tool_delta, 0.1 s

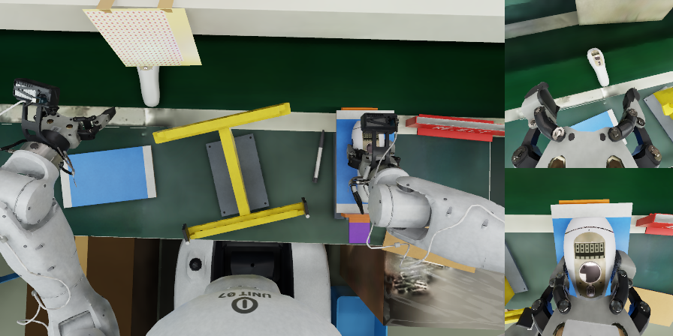R 264 854 70, 1 86 51, 100 -1 -1, 79. L -362 748 163, 21 56 80, 97 -1 -25, 120. Camera 962, -1 100 3, 100 1 0

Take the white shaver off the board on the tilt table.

R494500499500498500459
